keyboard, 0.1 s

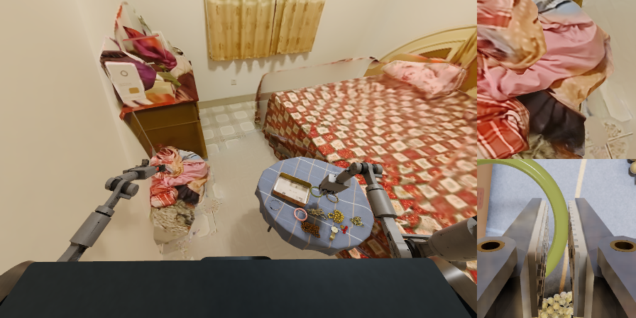R 487 821 447, 7 98 20, 95 -1 -30, 9. L -447 717 548, -1 66 75, 100 -1 2, 81. Base. Camera 911, 1 76 64, 100 -1 0

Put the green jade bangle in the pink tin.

R> a26 w7 x9
